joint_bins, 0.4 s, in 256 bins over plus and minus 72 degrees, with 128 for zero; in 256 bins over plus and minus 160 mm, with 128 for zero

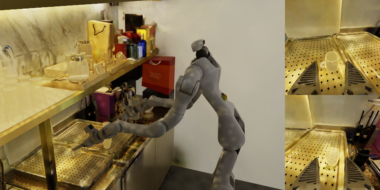R joints -48 -7 0 -89 2 -34 10, 698 -240 76, 83 11 -55, 13 -99 0, 93. L joints 33 7 7 -74 -1 34 -13, 753 172 80, 79 -21 -58, -26 -97 0, 99. Base. Camera -171 1652 1069, 29 -89 -34, -95 -30 0

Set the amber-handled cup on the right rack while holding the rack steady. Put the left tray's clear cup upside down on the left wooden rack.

142 130 126 158 127 144 127 202 110 124 130 167 129 108 129 213 128 128 128
